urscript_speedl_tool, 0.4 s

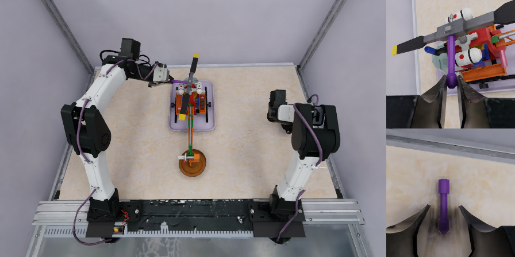R 448 834 480, 86 49 14, 16 0 -99, 40. L -106 643 588, 88 45 14, -13 51 -85, 14. Camera 855, -2 87 49, 100 2 0

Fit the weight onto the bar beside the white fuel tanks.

speedl(in_tool([0.009, 0.000, -0.005, 0.00, 0.02, 0.00]), a=5) # right
rq_move(255) # right
speedl(in_tool([0.000, 0.000, 0.000, 0.00, 0.00, 0.00]), a=5) # left
rq_move(255) # left
